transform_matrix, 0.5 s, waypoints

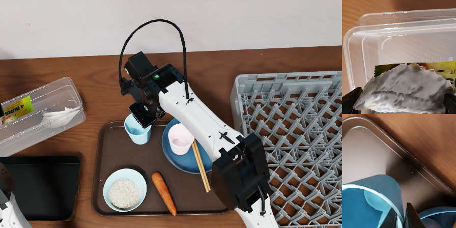R 425 63 126, 19 25 -95, 63 -77 -8, 7. L 432 506 146, 17 17 -97, 40 -91 -9, 64. Camera 2 -7 879, 50 0 -87, -4 -100 -2
right matrix: 0.753 0.631 0.186 0.425 0.585 -0.771 0.251 0.063 0.302 -0.080 -0.950 0.126; gripper: 0.007
left matrix: 0.899 0.403 0.171 0.432 0.377 -0.911 0.167 0.506 0.223 -0.086 -0.971 0.146; gripper: 0.064

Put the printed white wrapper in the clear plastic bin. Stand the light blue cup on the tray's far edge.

right matrix: 0.749 0.631 0.200 0.427 0.583 -0.772 0.252 0.063 0.314 -0.072 -0.947 0.096; gripper: 0.003
left matrix: 0.919 0.387 0.073 0.432 0.365 -0.907 0.212 0.506 0.148 -0.168 -0.975 0.091; gripper: 0.061
